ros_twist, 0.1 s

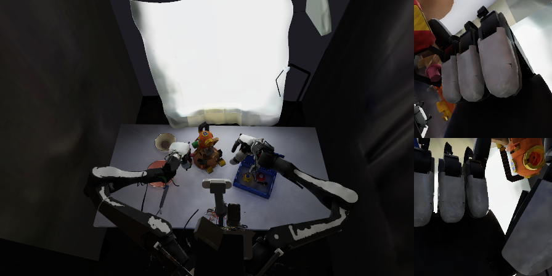R 408 -80 191, -8 84 -53, -94 11 32, 61, tips 31 117 77, 34 31 83, 22 77 10, 38 76 -3, 52 74 -17. L 421 141 97, 4 -65 -76, 100 6 0, 27, tips 33 -95 74, 33 -41 76, 21 -71 12, 36 -70 -1, 51 -70 -13. Camera -127 9 1200, 53 3 -85, 4 -100 -2

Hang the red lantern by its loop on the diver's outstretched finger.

right_twist: {linear: {x: 0.000, y: 0.000, z: 0.000}, angular: {x: 0.00, y: 0.00, z: 0.00}}
right_gripper: {position: 0.066}
right_thumb: {thumb_x: 0.000, thumb_y: 0.000, thumb_z: 0.000}
right_index: {index_x: 0.000, index_y: 0.000, index_z: 0.000}
right_middle: {middle_x: 0.000, middle_y: 0.000, middle_z: 0.000}
right_ring: {ring_x: 0.000, ring_y: 0.000, ring_z: 0.000}
right_little: {little_x: 0.000, little_y: 0.000, little_z: 0.000}
left_twist: {linear: {x: 0.004, y: -0.004, z: 0.008}, angular: {x: 0.00, y: 0.00, z: 0.00}}
left_gripper: {position: 0.000}
left_thumb: {thumb_x: 0.000, thumb_y: 0.000, thumb_z: 0.000}
left_index: {index_x: 0.000, index_y: 0.000, index_z: 0.000}
left_middle: {middle_x: 0.000, middle_y: 0.000, middle_z: 0.000}
left_ring: {ring_x: 0.000, ring_y: 0.000, ring_z: 0.000}
left_little: {little_x: 0.000, little_y: 0.000, little_z: 0.000}
